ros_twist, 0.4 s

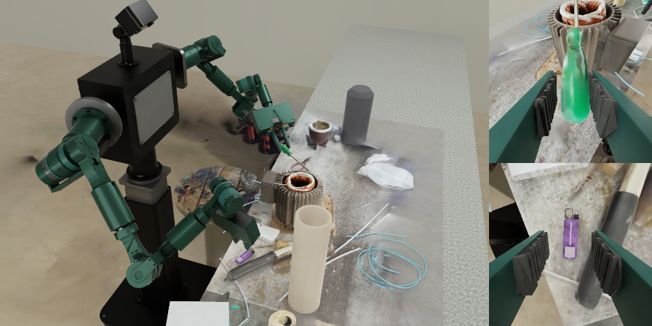R 426 -214 79, 11 31 -94, 94 -33 0, 39. L 429 228 175, 56 -60 -57, -77 -63 -9, 28. Camera 787 -1179 1086, -28 77 -56, 94 34 0

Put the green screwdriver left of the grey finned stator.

right_twist: {linear: {x: -0.014, y: -0.013, z: -0.028}, angular: {x: -0.03, y: 0.03, z: -0.05}}
right_gripper: {position: 0.038}
left_twist: {linear: {x: 0.134, y: 0.200, z: -0.117}, angular: {x: 0.05, y: 0.19, z: 0.79}}
left_gripper: {position: 0.000}
